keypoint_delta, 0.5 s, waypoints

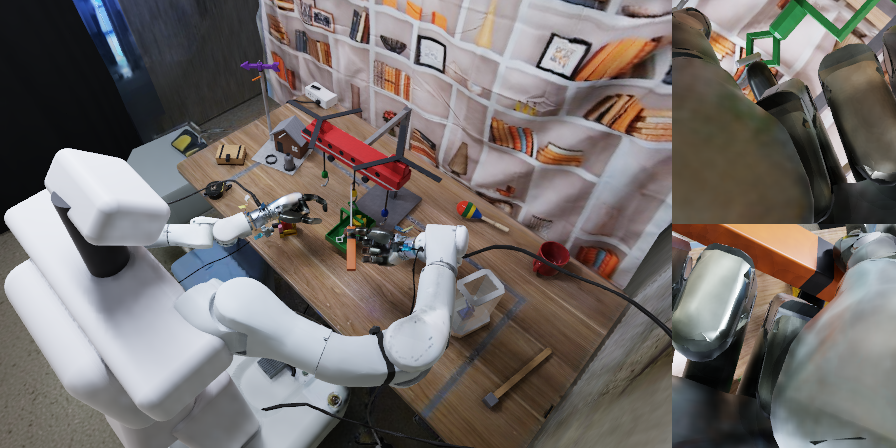R 39 937 672, -98 1 19, -4 -99 -13, 13, tips -39 -150 239, -39 -173 240, -18 -139 143, 9 -133 147, 29 -139 138. L -43 1001 789, 91 18 -37, 37 0 93, 33, tips -14 153 233, -15 193 232, 1 151 133, 23 148 131, 42 154 122. Camera 1185, 0 80 60, 100 0 0

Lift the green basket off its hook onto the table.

R498501500500487497501513500t500500500i500501500 L516502474504499555524498540t500501500i500499500
